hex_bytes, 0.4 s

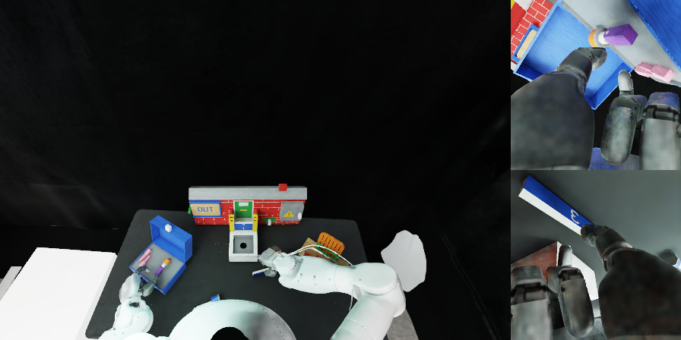R 75 1127 461, -3 100 6, 28 7 -96, 21, tips -50 -77 197, -47 -105 196, -26 -72 102, -8 -80 92, 10 -88 83. L -402 1094 417, 31 68 67, -89 -4 45, 25, tips -44 80 192, -44 114 192, -23 77 100, -6 82 91, 13 89 80. Camera 1183, 2 73 68, 100 -3 0

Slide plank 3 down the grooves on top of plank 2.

7FB80298C80A7FF800C36800800800800800800800800800800800800800800800800800800800800800BFB800800800800800800800800800800800800800800800
